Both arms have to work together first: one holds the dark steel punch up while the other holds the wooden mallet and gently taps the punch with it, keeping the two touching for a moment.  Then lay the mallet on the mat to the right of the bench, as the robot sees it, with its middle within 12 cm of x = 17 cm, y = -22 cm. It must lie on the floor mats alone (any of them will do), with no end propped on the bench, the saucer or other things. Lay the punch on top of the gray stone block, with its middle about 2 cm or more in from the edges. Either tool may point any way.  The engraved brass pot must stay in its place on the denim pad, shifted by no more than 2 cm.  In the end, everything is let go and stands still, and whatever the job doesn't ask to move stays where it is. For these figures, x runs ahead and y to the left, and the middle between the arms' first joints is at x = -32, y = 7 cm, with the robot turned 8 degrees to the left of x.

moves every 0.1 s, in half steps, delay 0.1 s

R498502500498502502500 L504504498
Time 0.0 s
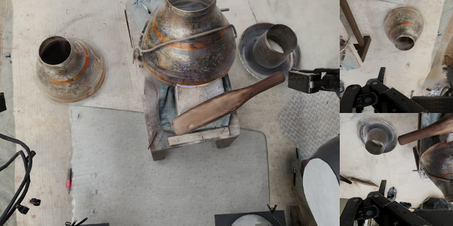C577 R567630300496588547400500492088e559586150 L414635290498589545400502493088e434587142

R494504500496506502500 L508508497498502500500
R488510499492510505500 L516514495496504502500
R484514499488514505500 L525518494494506502500
R482520499483520509500 L533526490492508501490
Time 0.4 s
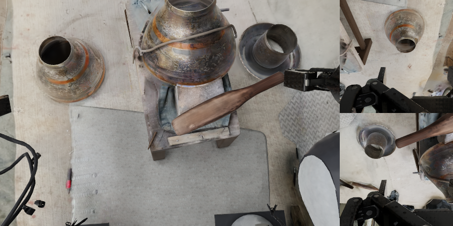C577 R564632300496590543400496498088e558584152 L416637289499590543400501495088e433587142

R476522498481526511500 L537534489490510501490
R470526498477530512495 L545540487488512501484
R466528495475532514495 L551544486488514501493
R464530497473534514494 L557550484486516503485
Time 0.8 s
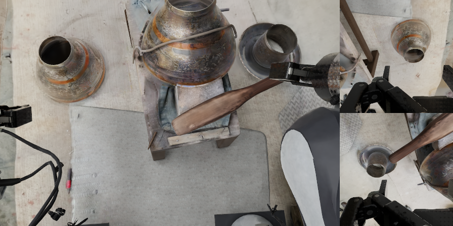C577 R558638299495596529403489521083e555578159 L425645286501594535400499504070e430586143

R466530497473534514500 L559554482486516503492
R464530497473532514500 L561554482484516503484
R464530497473532516500 L561552484486516503492
R464530495473534516495 L561552484486516503485
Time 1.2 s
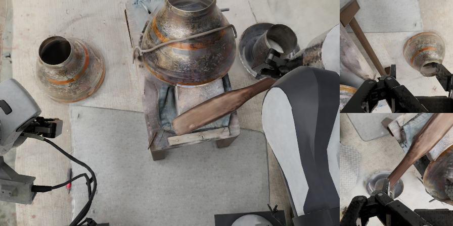C577 R551645297489599511413485547081e552571170 L438657282502597524401498517053e426582147

R466530497473534514495 L561552484486514503492
R464530497475534514494 L559554484484514503485
R464530497475534514500 L561554484484516503492
R464530497475532514500 L559550486486516503486
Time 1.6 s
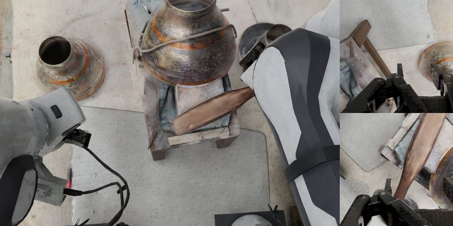C577 R543652296479598497430488570074e552566180 L450668278502599512404498528036e423576155

R464528497473532514500 L557546488488514503492
R466526499475530514500 L547538489490512501488
R472524500479526512500 L541534491490510501495
R478518498485522511494 L533526492492508501492
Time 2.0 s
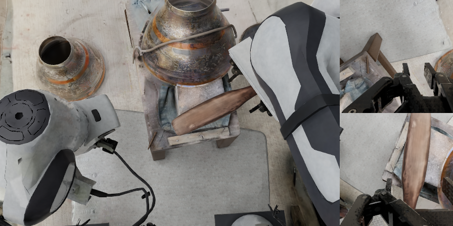C577 R537658296468593485448496585074e552563189 L459677275501600504407499538023e423570165

R480514499487518507494 L529522494494506502500
R486510497492512505500 L520514497496504500495
R492508499494506504500 L512510497
R498504502 L506504500
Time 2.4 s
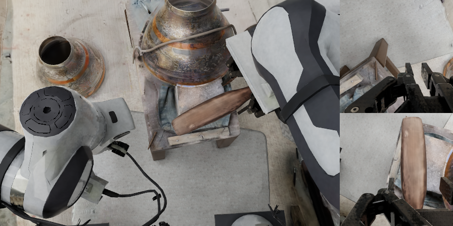C577 R534660295462591482456499590068e552562193 L464680274500600500409500541019e424567171

L504502500
hold
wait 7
R496512500 L508506503
R492524499 L516514505
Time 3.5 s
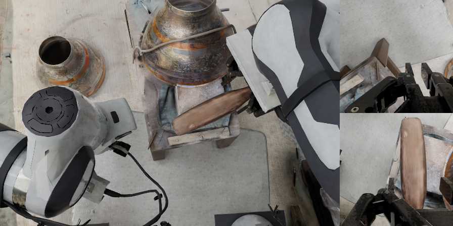C577 R533660295462591482457500590068e552562194 L464680274500600501409500541019e424566173

R488546501 L531526508
R486554501 L539530511498502500500
R488544501 L533524510
R494532502 L525518510
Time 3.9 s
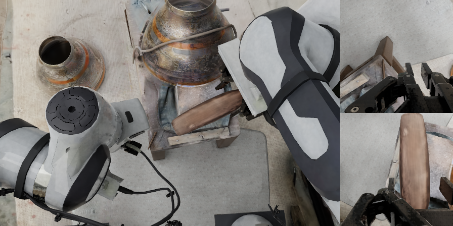C577 R531670295462591481457500590068e553561197 L471686276500600499409500542019e427563180

R498524502 L521514508
R498528502 L522514506
R498524502 L518514507
R498518502 L512508507
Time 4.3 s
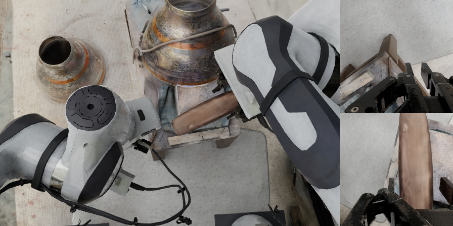C577 R531675295462591481457500590068e553561200 L475689277500600500409500542019e429562186

R498512500 L510506503
R498514500 L512506503
R500514500 L512508505
R500516500 L512508505
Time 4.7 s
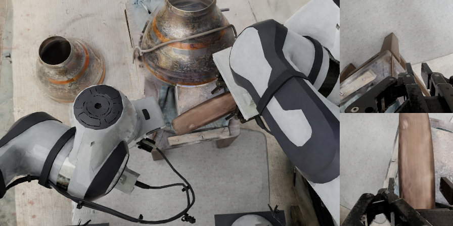C577 R531677295462591482457500590068e553561201 L477691277500600500409500542019e431561189

R500512500 L508506505
R498508500 L504502502
hold
hold
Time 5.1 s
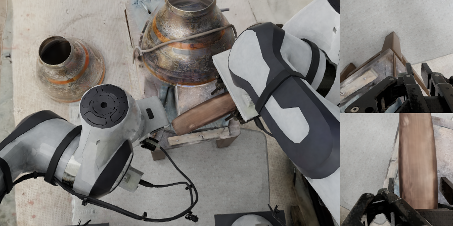C577 R531678295462591482457500590068e553560202 L478692278500600500409500542019e432561191

hold
hold
hold
hold
hold
